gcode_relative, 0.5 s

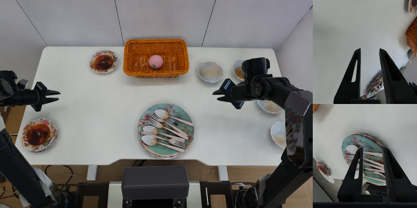R 366 -238 154, 33 46 -83, -48 -68 -56, 27. L 405 409 83, 43 -53 -74, 60 -45 67, 26. Camera 2 -2 856, 43 -1 -90, -1 -100 0

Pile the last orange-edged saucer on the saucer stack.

T1 G91 G1 X0.0 Y0.0 Z0.0 A0.0 B0.0 C0.0 S27.9
T2 G91 G1 X118.9 Y-69.9 Z-12.0 A-1.6 B-8.7 C4.1 S27.1
